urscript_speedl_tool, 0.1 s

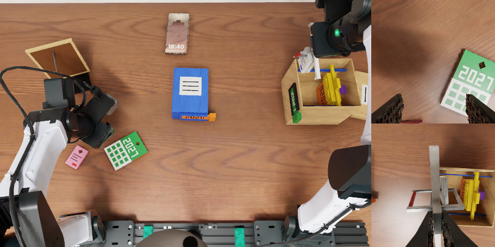R 302 604 397, -2 95 32, 99 -2 11, 8. L -226 789 273, 23 93 30, 82 -2 -58, 58. Camera 883, 0 94 34, 100 0 0

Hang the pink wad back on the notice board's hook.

speedl(in_tool([-0.057, 0.051, 0.049, -0.10, 0.01, 0.13]), a=5) # right
rq_move(255) # right
speedl(in_tool([-0.062, -0.015, -0.008, -0.01, -0.40, -0.13]), a=5) # left
rq_move(95) # left
